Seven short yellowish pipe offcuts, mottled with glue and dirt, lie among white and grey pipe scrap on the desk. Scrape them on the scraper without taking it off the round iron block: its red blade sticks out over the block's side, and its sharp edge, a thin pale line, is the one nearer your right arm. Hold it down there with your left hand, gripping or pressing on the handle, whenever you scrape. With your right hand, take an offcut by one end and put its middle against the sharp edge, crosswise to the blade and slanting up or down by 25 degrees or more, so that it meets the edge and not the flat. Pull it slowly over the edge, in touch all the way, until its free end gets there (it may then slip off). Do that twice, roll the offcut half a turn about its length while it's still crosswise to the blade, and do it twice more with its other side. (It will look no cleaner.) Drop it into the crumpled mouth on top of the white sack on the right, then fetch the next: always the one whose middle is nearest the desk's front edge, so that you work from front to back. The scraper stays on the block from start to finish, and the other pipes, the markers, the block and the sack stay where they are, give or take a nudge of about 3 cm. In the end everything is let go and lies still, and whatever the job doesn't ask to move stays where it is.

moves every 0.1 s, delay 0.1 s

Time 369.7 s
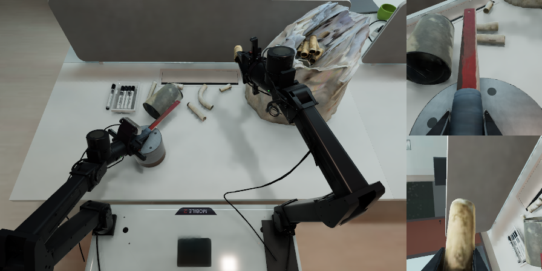C560 R534624396467529590530593481022 L452689363554543572579503439026

R559476523511506452490 L504510492495503499490
R560477523509506451490 L504510492495503499490
R561480523505506450490 L504510492495503499490
R561482522503507450490 L504510492495503499490
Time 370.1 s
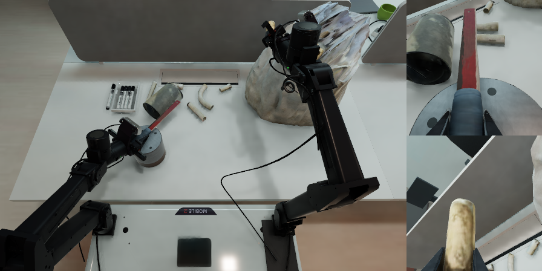C560 R557614407491528596576563489022 L452689363554543572579503439026

R563487523499507452490 L504510492495503499490
R564490523497507454490 L504510492495503499490
R563497522495505463490 L504510492495503499490
R562500522495504471490 L504510492495503499490
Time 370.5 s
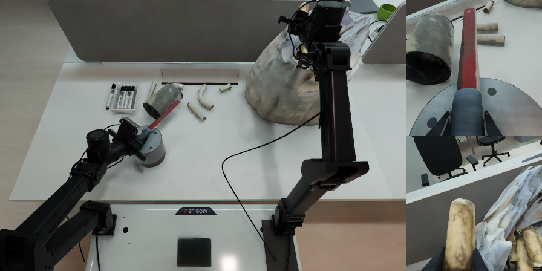C560 R581610417515527595597515481022 L452689363554543572579503439026

R551504518497501483490 L504510492495503499490
R541506515498500492490 L504510491495503499490
R525502510500499497490 L504510492495503499490
R515500506 L504510492495503499490
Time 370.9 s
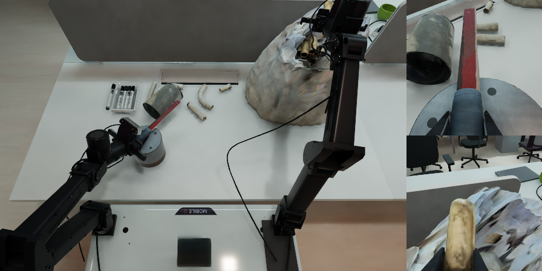C560 R599613424521528594598501478022 L452689363554543572579503439026

R505497503 L504510492495503499490
R501495501 L505510492495503499490
R500496499 L504510492495503499490
R500497499 L504510492495503500490
